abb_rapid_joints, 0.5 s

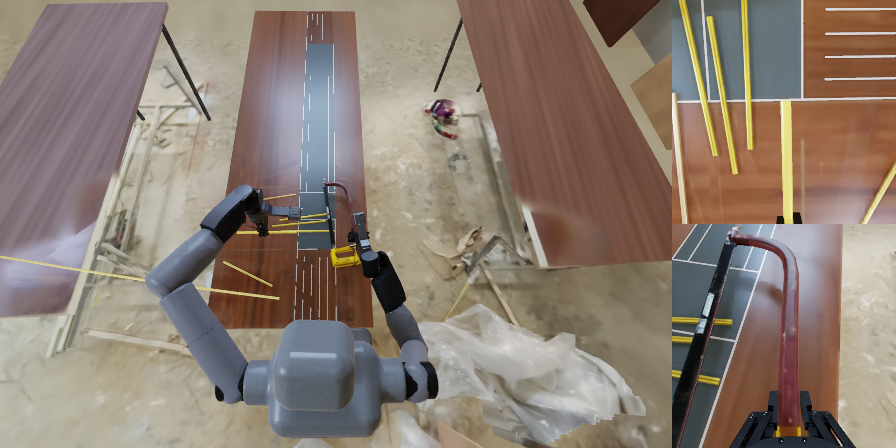R joints 15 16 -23 -105 44 59 -34, 542 -116 57, 75 13 -65, 16 -99 -1, 20. L joints -115 33 133 -74 -40 26 -69, 509 240 127, 0 0 -100, -100 -1 0, 7. Camera 44 -15 1226, 41 -1 -91, -1 -100 1
T_ROB_R: MoveAbsJ [15.4,16.0,-22.6,-104.8,44.3,58.7,-34.3], vmax, fine, tool0;
T_ROB_R: g_MoveTo 20.3;
T_ROB_L: MoveAbsJ [-115.1,33.2,132.8,-73.7,-40.2,25.8,-68.7], vmax, fine, tool0;
T_ROB_L: g_MoveTo 7.1;

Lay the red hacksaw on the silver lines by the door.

T_ROB_R: MoveAbsJ [12.3,28.8,-28.8,-114.6,48.5,56.3,-25.1], vmax, fine, tool0;
T_ROB_R: g_MoveTo 0.0;
T_ROB_L: g_MoveTo 0.0;
